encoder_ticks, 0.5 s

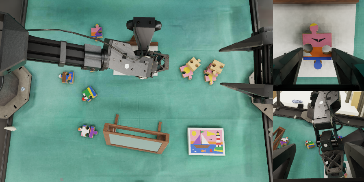R joints 1 -53 71 0 -15 -10, -3 -177 269, -2 100 -5, 99 3 16, 65. L joints 3 31 -2 26 62 -101, 94 -6 32, 39 -1 -92, -1 -100 0, 37. Camera -133 8 664, 19 1 -98, 1 -100 0
2061,1441,2856,2050,1879,1940,65,2077,2403,2028,2347,2754,904,37

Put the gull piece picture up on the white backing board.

2061,1441,2856,2050,1879,1940,65,2080,2405,2038,2349,2742,903,25
